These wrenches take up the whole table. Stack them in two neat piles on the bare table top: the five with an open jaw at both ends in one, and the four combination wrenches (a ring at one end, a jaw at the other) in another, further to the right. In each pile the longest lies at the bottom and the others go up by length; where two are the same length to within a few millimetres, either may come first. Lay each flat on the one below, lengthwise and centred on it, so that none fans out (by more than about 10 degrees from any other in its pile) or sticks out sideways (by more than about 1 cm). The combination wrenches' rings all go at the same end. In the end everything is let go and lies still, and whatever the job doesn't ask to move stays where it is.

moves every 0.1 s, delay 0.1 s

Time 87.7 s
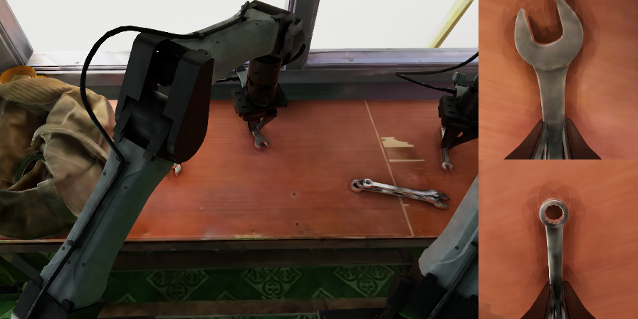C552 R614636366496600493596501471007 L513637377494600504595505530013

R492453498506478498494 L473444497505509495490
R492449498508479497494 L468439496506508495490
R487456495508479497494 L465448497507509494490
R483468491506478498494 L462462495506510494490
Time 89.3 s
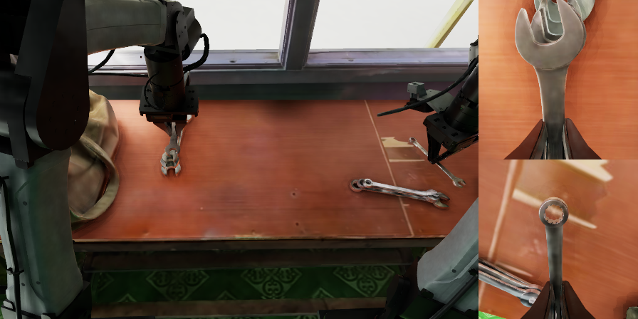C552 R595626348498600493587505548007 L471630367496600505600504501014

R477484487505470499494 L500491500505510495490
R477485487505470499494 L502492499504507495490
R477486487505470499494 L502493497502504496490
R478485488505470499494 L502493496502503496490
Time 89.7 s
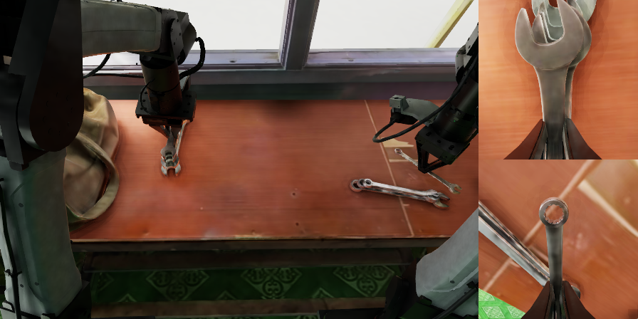C552 R588625341498600493571506570007 L471631368497600508600504495014

R480486489505470499494 L502492496501502496490
R484493492505471499494 L502492496501502496490
R487499494505472499494 L502492496501502496490
R491500497505478499494 L502492496501502496490
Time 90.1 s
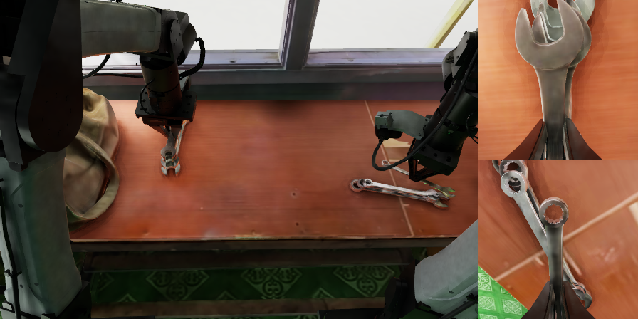C552 R583626337499600494547505588007 L471631368497600508600503495014

R493499499504480499494 L502492496501502496490
R495498502504481499494 L502492496501502496490
R496498502504482499494 L502492496501502496490
R496497502504484499494 L502492497501501496490
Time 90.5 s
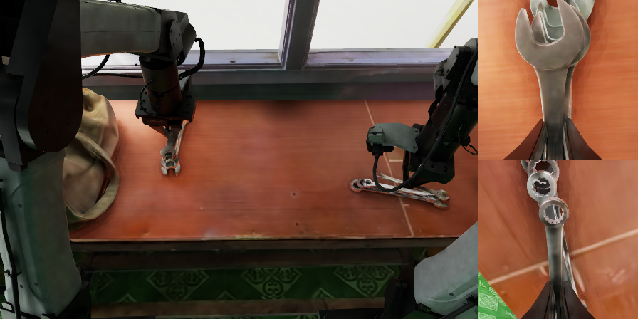C552 R582629336499600495534505594007 L471631367498600508600502494014

R497498502504486499494 L502492499501501497490
R497498503504487499494 L501493501
R498496503503489499494 L500493502
R498495503503492499494 L500493502
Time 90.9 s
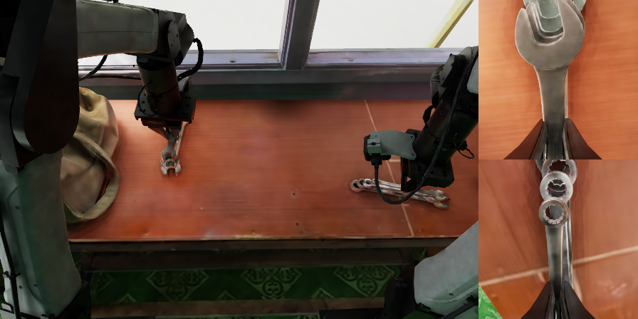C552 R582631336500600496524504597007 L472631366500600507600500493014

R498496504503495499494 L500493502
R497496503503496500494 L500493501
R497495502502497500494 L500493502
R497494503502497500494 L500493502
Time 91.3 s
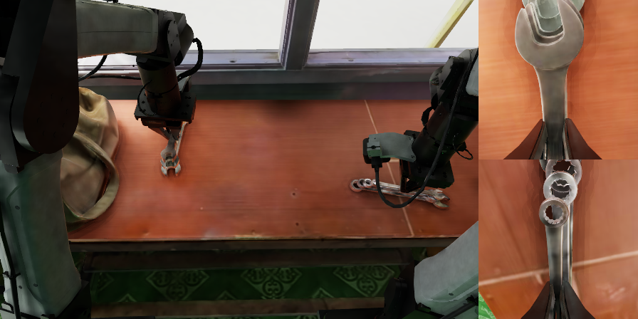C552 R582632336500600496522504598007 L472631366500600507600500492014

R498494503502497500494 L499493502
R497494503502498500494 L500493502
R497494503502498500494 L500493502
R498494503502498500494 L500493502
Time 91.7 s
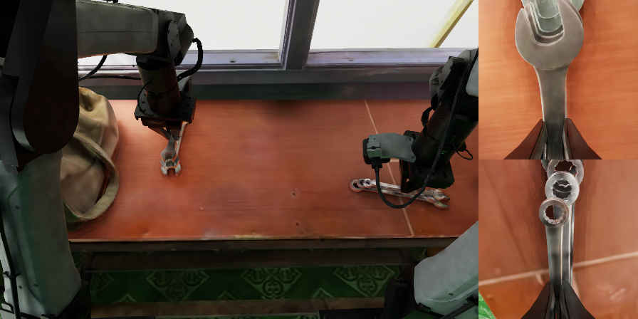C552 R582632336500600496521504598007 L472630366501600507600500492014

R498494503502498500494 L499493502
R497494503502498500494 L500493502
R497494503502498500494 L500493502
R498494503502498500494 L499494502
R498494503502498500494 L499494502
R497494503502498500494 L499494502
R497494503502498500494 L499494502
R498494503502498500494 L499494502
R497494503502498500494 L499494502
R498494503502498500494 L499494502
R498494503502498500494 L499494502
R497494503502498500494 L499495502
R497494503502498500494 L499496502
R498494503502498500494 L499497502
R498494503502498500494 L500497502
R497494503502498500494 L500497502
R497494503502498500494 L500497502
R498494503502498500494 L500497502
R498493504502498500494 L501500501
R498493505502498500494 L503502500
R498495505502498500494 L504505498
R498498506502498500494 L505507497
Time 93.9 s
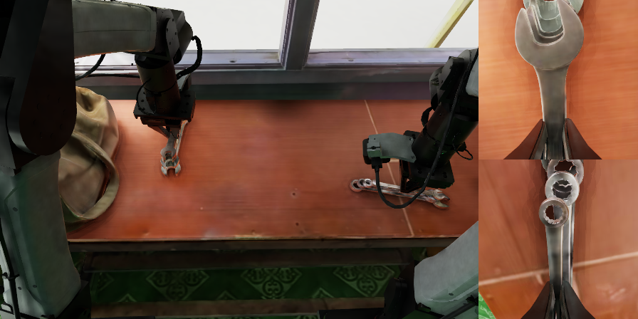C552 R582632336500600496521504598007 L472630366501600508600500493014

R498501505502498500494 L504507498
R498503504 L504506499
R497502502 L504505499
R497503501 L504504499
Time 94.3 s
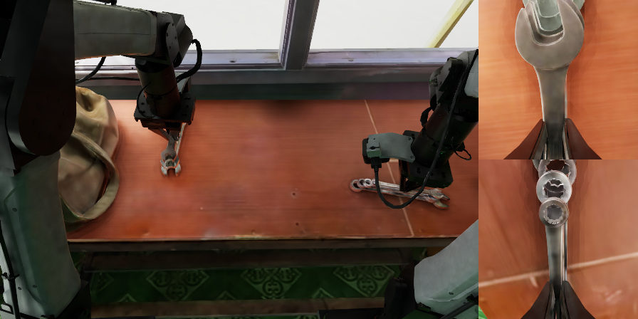C552 R582633337500600498521502598007 L472631366501600508600499493014

R497503500 L504504498
R497502499 L504504498
R497502498 L504504498
R498502499 L504504498
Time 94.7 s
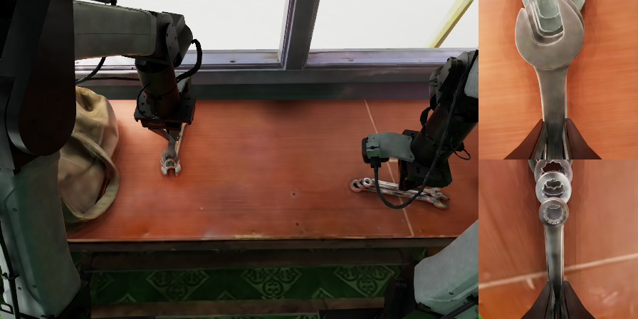C552 R582633338500600499521501598007 L472631366501600508600499493014

R498502498 L504504498
R497502498 L504504498
R497502498 L503504498
R498502498 L501504498
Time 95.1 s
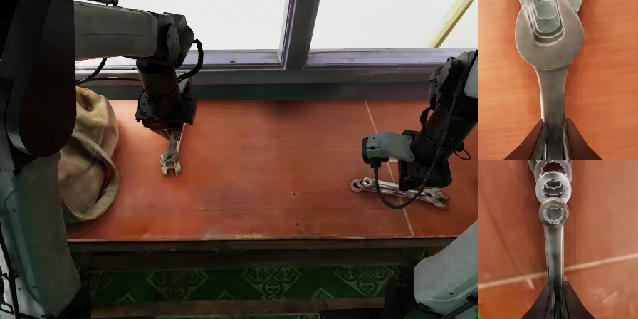C552 R582633338500600499521501598007 L472631366501600509600499494014

R498502498 L501504498
R498502498 L501504498
R497502498 L501504498
R498502498 L501503498
R497502498 L501504498
R498502498 L501503498
R498502498 L501503498
R497502498 L500504498
R498502498 L500503498
R498502498 L500503498
R498502498 L501503498
R497502498 L500503498
R497502498 L500503498
R498502498 L500504498
R498502498 L500503498
R498502498 L500503498
R498502498 L500503498
R498499498499499499514 L500500498499501500514
R498497498 L500497498
R498496499499499499538 L500497499499501500533
R498495500500499499529 L500497500500501500522
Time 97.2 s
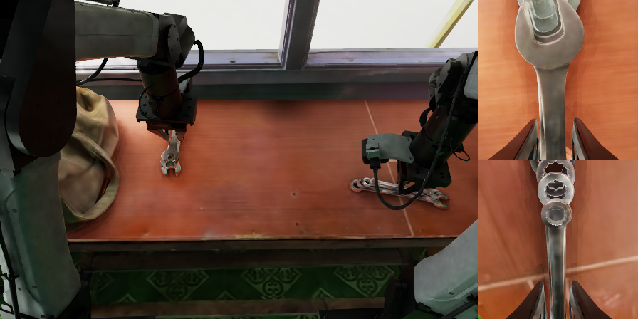C552 R582633337499600498521502598041 L473631366501600509600499494042

R499495501501499499514 L501497501500501500511
R499495501 L500497501
R499495501 L500497501
R499495501 L500497501
R500483504 L501485505
R501472508 L502473508
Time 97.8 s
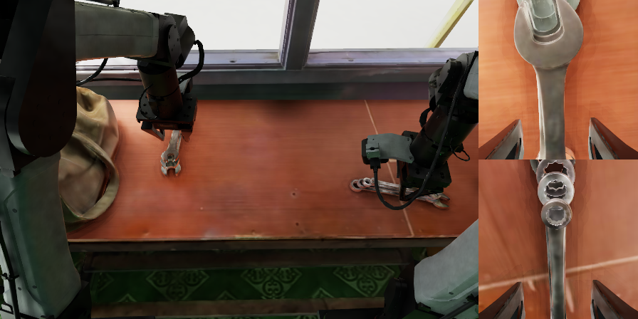C552 R581633336499600497521504598048 L472631365501600507600500494047

R501459509504499503500 L502461508508501499500
R501452510507499507500 L500457502513501498500
R497448502509499512500 L498450493512501499500
R496443500511499514500 L496447490509501500500
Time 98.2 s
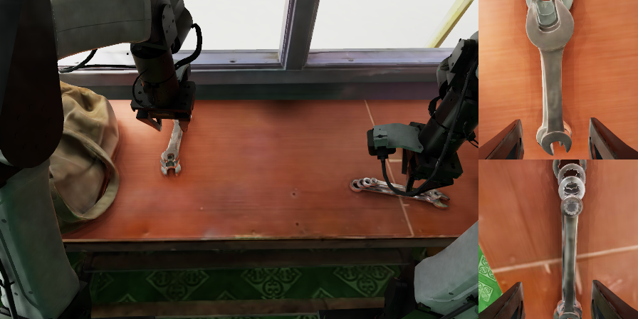C552 R581621334490599493521510597048 L473616363503599515600498493048

R495454503512498511500 L496466495505500501500
R496466508512497507500 L497481503504500501500
R496475506509497505500 L498491508504500501500
R497477505507498504500 L498493507503500501500
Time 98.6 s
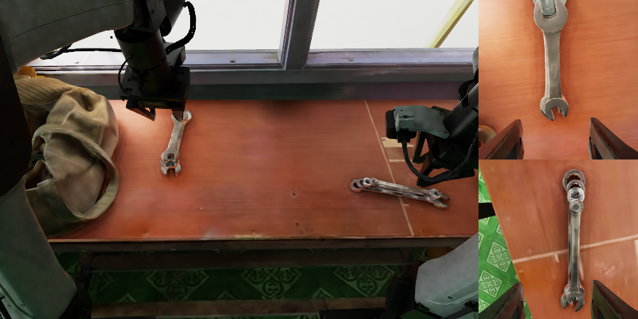C552 R580614333481598497520507598048 L472611361503599516600498493048

R499479506507499502500 L498493507503500501500
R500482507507499501500 L498493507503500501500
R500484506507500500500 L498493507503500501500
R500485506506500500500 L498493507503500501500
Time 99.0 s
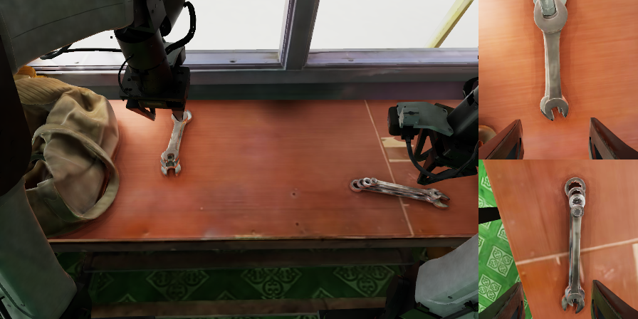C552 R580613333480598497519507598048 L472611361503599516600498493048

R500485505506500500500 L498493507503500501500
R501485505506500499500 L498493506503500501500
R501485505506500499500 L498495505
R501485505506500499500 L498497503
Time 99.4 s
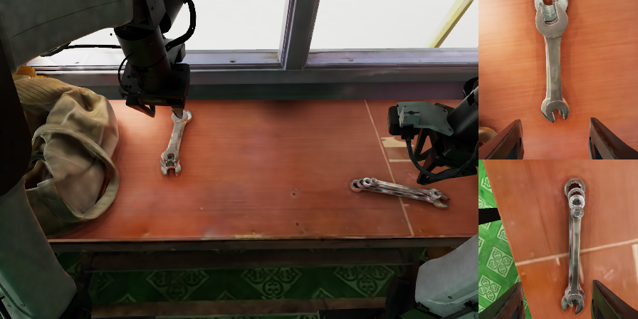C552 R579613333479598498519507598048 L472610362503598518600498492048

R501485505506500499500 L499497502
R501485505506500499500 L499498502
R501485505506500499500 L499498502
R500487505505500500500 L499498502
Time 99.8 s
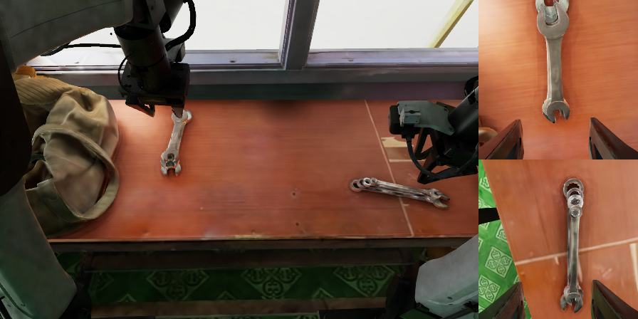C552 R580611334480598501520503598048 L472610362503598518600499492048

R500492503503499500500 L499498502
R499497501 L499498502
L499498502
L499498502
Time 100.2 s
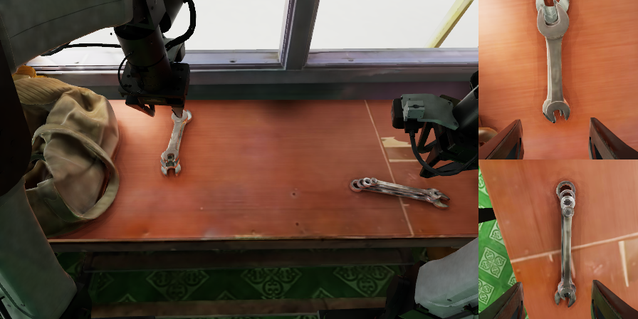C552 R580610335480598502519502598048 L472610362503598518600499492048

L499498502
hold
hold
hold
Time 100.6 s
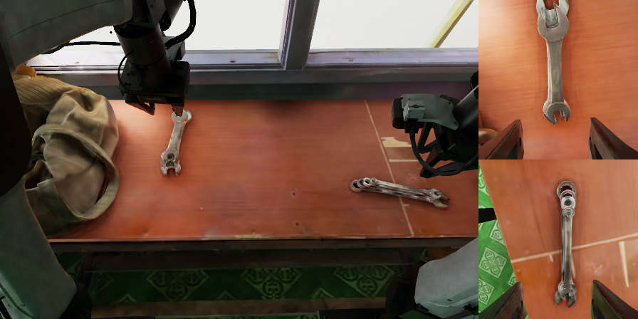C552 R580610335480598502519502598048 L472609363503598519600499492048

hold
hold
hold
hold
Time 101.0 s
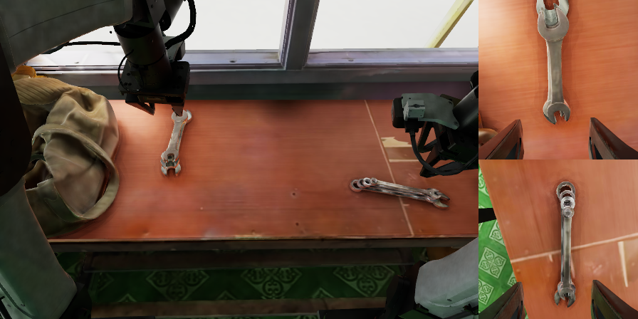C552 R580609335480598503519501598048 L472609363503598519600499492048

hold
hold
hold
hold
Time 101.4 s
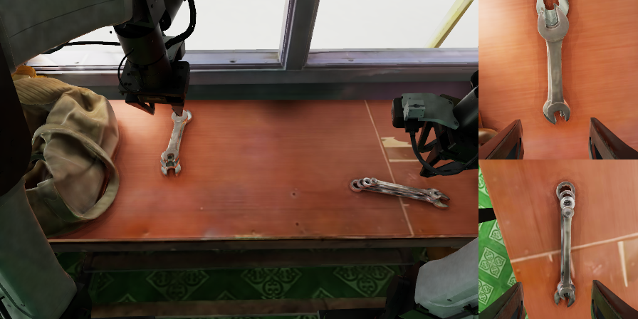C552 R580609335480598503519501598048 L472609363503598519600499492048

hold
hold
hold
hold
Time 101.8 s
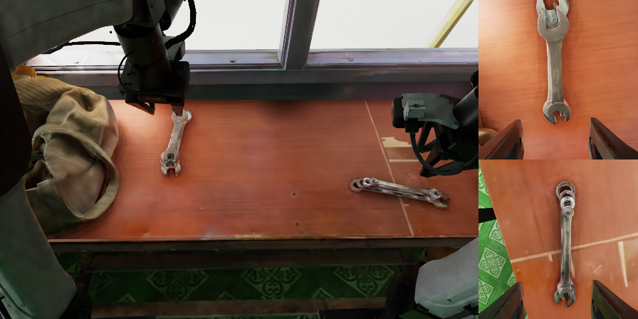C552 R580609335480598503519501598048 L472609363503598519600499492048

done
